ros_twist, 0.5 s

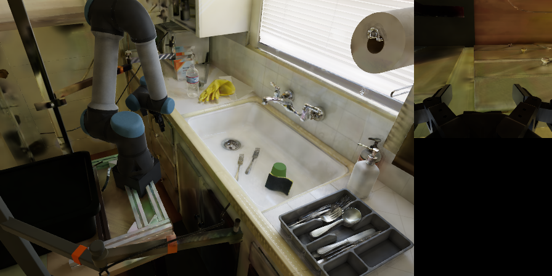R 364 144 123, 16 -2 -99, 58 81 8, 85. Camera -634 -672 942, 72 38 -58, 46 -89 0

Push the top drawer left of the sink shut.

twist: {linear: {x: 0.000, y: 0.001, z: 0.000}, angular: {x: 0.00, y: 0.00, z: 0.00}}
gripper: {position: 0.085}
